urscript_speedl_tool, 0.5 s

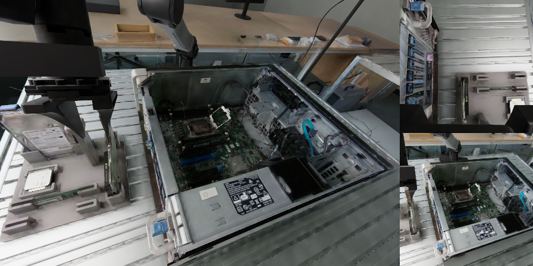R -148 243 198, 12 88 -46, -95 -4 -31, 36. Camera 410, 12 74 66, 99 -16 0

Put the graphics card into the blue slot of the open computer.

speedl(in_tool([-0.002, -0.001, 0.000, 0.01, 0.00, 0.01]), a=5)
rq_move(128)
